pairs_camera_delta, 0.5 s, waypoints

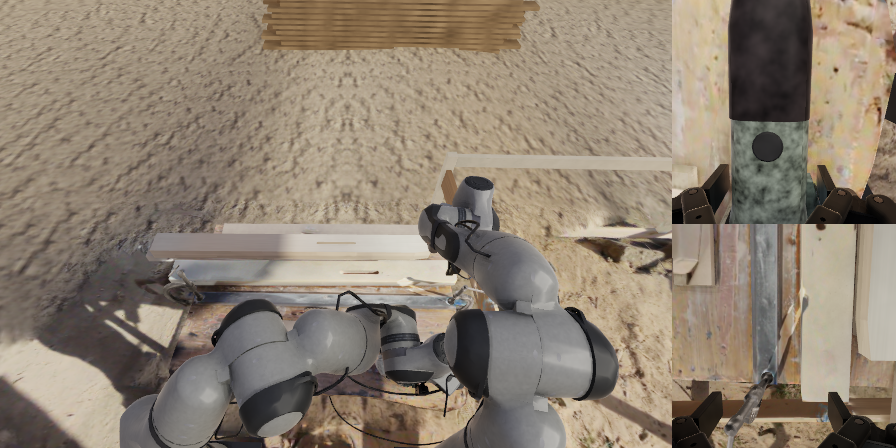R 352 123 1109, 0 64 77, 1 -77 64, 88. L 242 459 1068, -1 53 85, -1 85 -53, 76. Camera 1150, 1 -63 -78

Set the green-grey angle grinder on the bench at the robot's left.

R: position x=+0 y=+0 z=+0 | L: position x=+0 y=-2 z=+1 rotation rx=-0.1 ry=+0.0 rz=-0.1 grip=-56
